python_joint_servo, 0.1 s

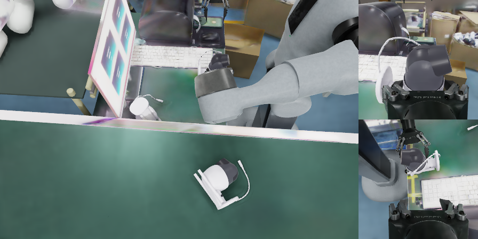R joints -148 -7 104 119 22 -35 -75, 299 -276 227, -8 30 -95, 99 -7 -10, 71. L joints 164 70 -59 -107 -69 -28 -17, 270 -135 76, 8 -88 -47, -99 -10 2, 87. Camera 399 600 947, 3 -46 -89, -100 -7 0
right.servo_j([-2.588, -0.124, 1.820, 2.081, 0.390, -0.614, -1.307])
right.gripper.move(0.071)
left.servo_j([2.856, 1.230, -1.032, -1.871, -1.213, -0.495, -0.299])
left.gripper.move(0.087)

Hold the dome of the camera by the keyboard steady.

right.gripper.move(0.070)
left.servo_j([2.860, 1.232, -1.034, -1.866, -1.212, -0.499, -0.302])
left.gripper.move(0.070)
